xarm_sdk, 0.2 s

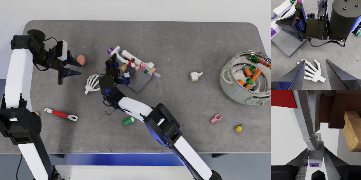R 544 85 138, 99 -14 0, 0 -1 -100, 22. L 425 220 218, 13 -69 -71, -99 -8 -10, 31. Camera -1 4 928, 43 -2 -90, 0 -100 2
right.set_servo_cartesian([543.6, 84.9, 137.8, -89.8, -0.4, -98.1])
right.set_gripper_position(211)
left.set_servo_cartesian([425.3, 219.5, 218.2, -172.0, -44.3, -91.2])
left.set_gripper_position(302)

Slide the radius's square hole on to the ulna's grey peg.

right.set_servo_cartesian([538.8, 80.0, 143.9, -89.8, 0.3, -98.6])
right.set_gripper_position(0)
left.set_servo_cartesian([425.3, 219.5, 218.3, -171.9, -44.3, -91.2])
left.set_gripper_position(308)
